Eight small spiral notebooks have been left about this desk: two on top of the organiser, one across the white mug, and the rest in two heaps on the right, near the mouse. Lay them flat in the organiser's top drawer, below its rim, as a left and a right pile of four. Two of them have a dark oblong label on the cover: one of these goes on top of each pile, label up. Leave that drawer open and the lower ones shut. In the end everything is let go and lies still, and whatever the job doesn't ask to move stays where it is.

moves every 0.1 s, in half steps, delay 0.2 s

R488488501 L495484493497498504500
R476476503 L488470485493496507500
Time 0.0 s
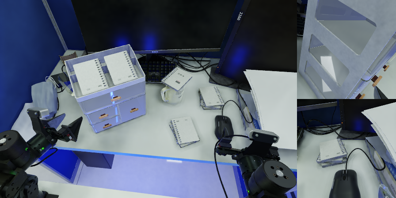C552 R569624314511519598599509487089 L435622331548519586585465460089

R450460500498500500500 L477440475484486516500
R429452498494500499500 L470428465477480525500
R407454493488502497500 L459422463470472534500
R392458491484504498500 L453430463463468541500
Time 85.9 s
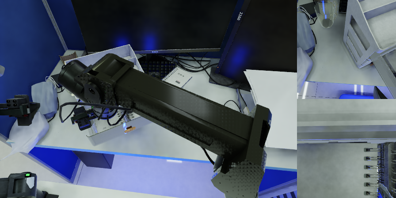C552 R465609317478592534590505543087 L421584312511571569599491493088

R496498498
R496480498
R496462498
R504452502500502500500
R514454502498506496500
R541468521497514494500
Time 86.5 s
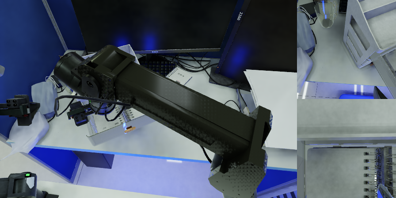C552 R464603318476590535590507543087 L421584312511571569599491493088

R565484540499522494500
R593486567503538494500
R609474582507548495500
R613466581510556497500
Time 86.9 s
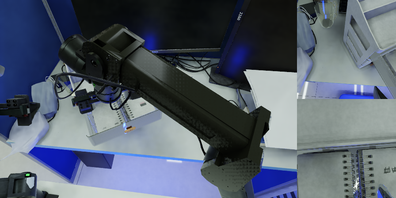C552 R471597324481591537594505534087 L421584312511571569599491493088

R608464578508558497500
R604480576510558497500
R608500574510558497500
R604514576510560497500
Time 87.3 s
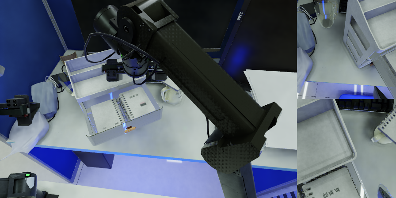C552 R490589342496588548600504501087 L421584312511571569599491493088

R600528579508560497500
R594560575503560494500
R587580570499560494500
R566590561502550496500
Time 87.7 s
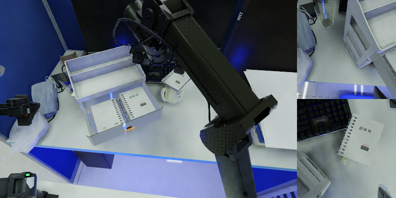C552 R509593358516585550593503464087 L421584312511571569599491493088

R552592548503538496500
R531562537508524499500
R521538528508514499500
R512514515506508499500
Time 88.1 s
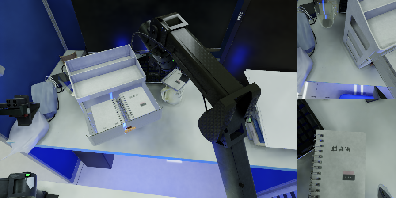C552 R521611369532585542579500439087 L421584312511571569599491493088

R509502505
R506496501
R506496501
R506496501
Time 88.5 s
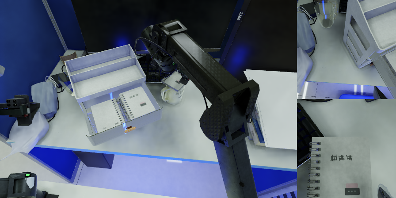C552 R522615372533584542577502436087 L421584312511571569599491493088

R508498499
R508500499
R504500500
hold
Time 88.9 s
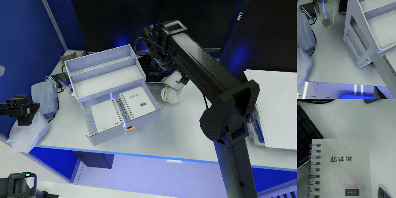C552 R523614372534584543576502436087 L421584312511571569599491493088

hold
hold
R502510502
R504520503500498500500
R505522507
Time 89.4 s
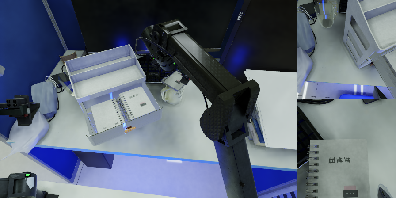C552 R523615372535584542576501435087 L421584312511571569599491493088

R505516511
R503512512
R503510510
R501510508
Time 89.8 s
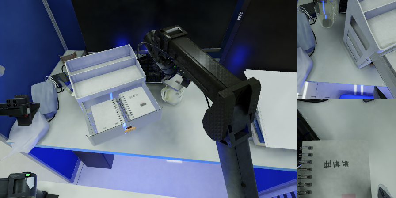C552 R525619373535584542576501435087 L421584312511571569599491493088

R501510508
R501508506
R498506504
R498504502
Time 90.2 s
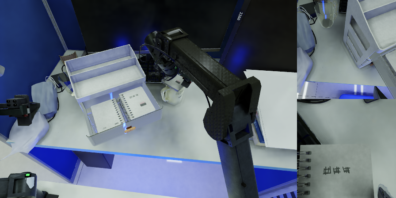C552 R526621374535583543576501435087 L421584312511571569599491493088

R496502502
R496502502500498502483
R496502500500498502483
R496502500500498502490
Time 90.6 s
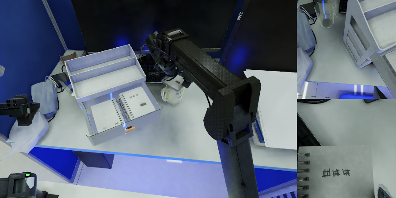C552 R526621375535583543576501435084 L421584312511571569599491493088

R498502500498498502491
R498502500498498502491
R498498500
R498494500
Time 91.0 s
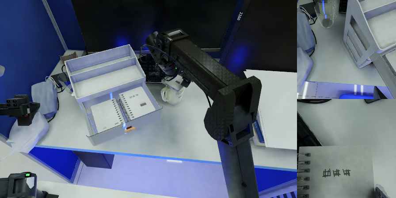C552 R526621375535583543577501436081 L421583312511571569599491493088

R498478500
R502468498
R498454484498494496490
R490442471498488496490
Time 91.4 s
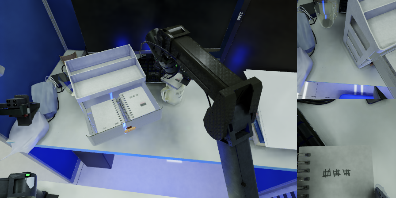C552 R525618375533584544577503436081 L421583312511571569599491493088

R473430445498476496490
R460416422500466498490
R445414412502456498490
R437424413500450498490
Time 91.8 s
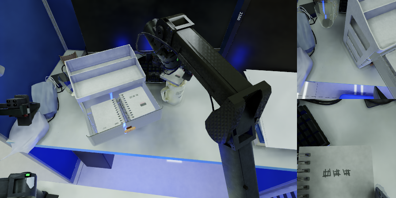C552 R522606368529584546583502444081 L421583312511571569599491493088

R427440416498448498490
R424450419498446498490
R418468421500446496490
R412480422500446496490
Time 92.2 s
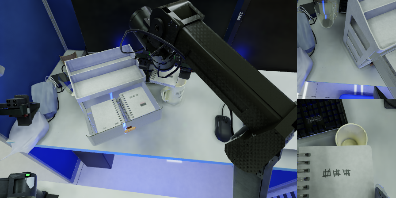C552 R509591350512584553596503473081 L421583312511571569599491493088

R402496425500446498490
R396504426500446500490
R391514431502450502490
R387522435502452502490
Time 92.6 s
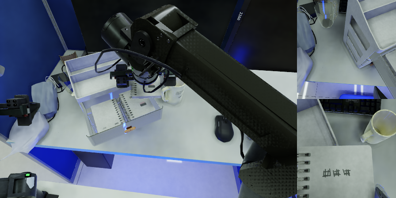C552 R492589333494584553600502509081 L421583312511571569599491493088

R393524450502462502490
R401526464502470502490
R427524481502480500490
R446514488502488502490
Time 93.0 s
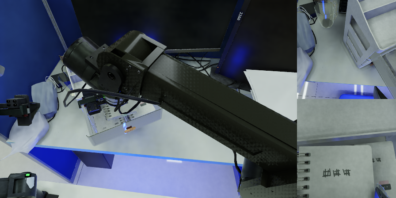C552 R473593320478584549593502537081 L421583312511571569599491493088

R472504499
R486500502
R494500503
R494498503
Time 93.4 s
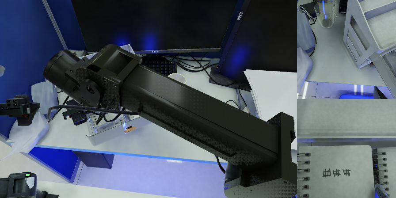C552 R465596317475584548590502544081 L421583312511571569599491493088

R494500503
R496500502
hold
hold
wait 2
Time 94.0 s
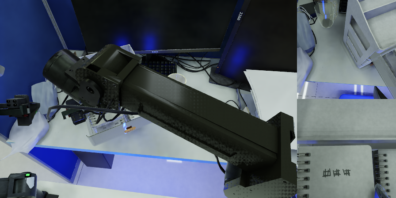C552 R464596317474584548590503544081 L421583312511571569599491493088

hold
R498516502
R498532504
R500534504
R500520504
R500512502
R500510502
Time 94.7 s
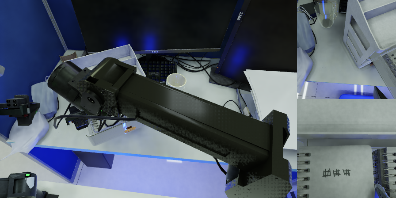C552 R464603317476585548590501544081 L421583312511571569599491493088

R500506502
R502502500
R502500500498500500514
R502500500498500500508
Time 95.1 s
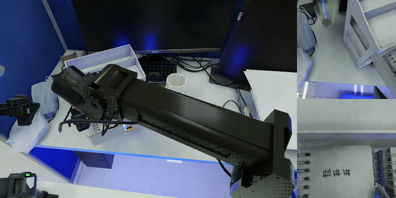C552 R464605318475584549590502544081 L421583312511571569599491493088

R504502498498500500506
R504502498
hold
hold
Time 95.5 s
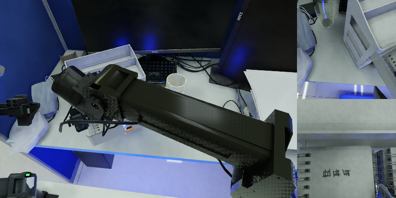C552 R464605318475584549590502544087 L421583312511571569599491493088

R502482498
R502464498
R506450497
R513454494
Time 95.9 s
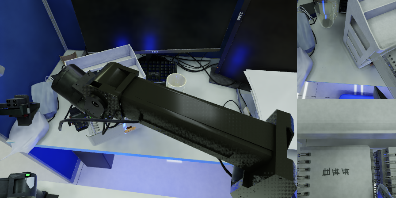C552 R464602318474583549590503544087 L421583312511571569599491493088

R541462489502500498500
R564468482
R584460480506500501500
R590452479510500503500
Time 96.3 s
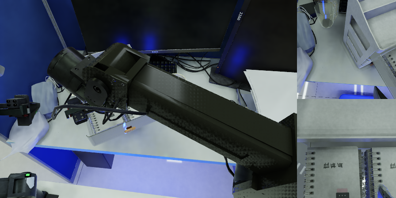C552 R469593317474583549590503544087 L421583312511571569599491493088

R569462486508500503500
R545474493
R522494497
R510504499
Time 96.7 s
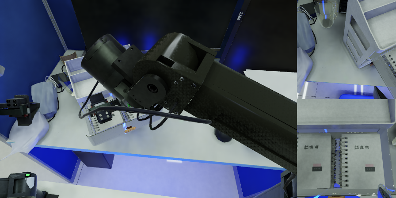C552 R483584313471580553590504544087 L421583312511571569599491493088

R502506500
hold
hold
hold
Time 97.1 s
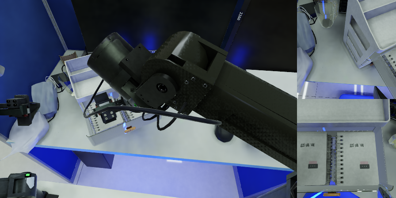C552 R485584313471580553590503544087 L421583312511571569599491493088

hold
hold
hold
hold
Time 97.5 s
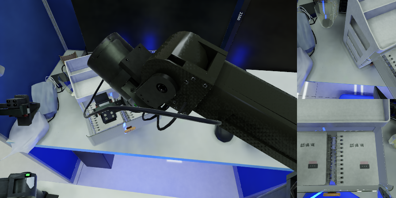C552 R485584313471580553590503544087 L421583312511571569599491493088

hold
hold
hold
hold
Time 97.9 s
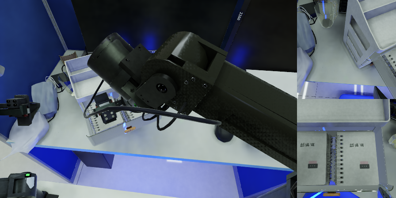C552 R485584313472580553590503544087 L421583312511571569599491493088

hold
hold
hold
hold
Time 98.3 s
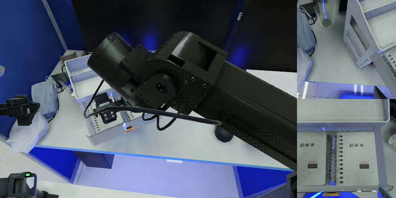C552 R485584313472580553590503544087 L421583312511571569599491493088

done
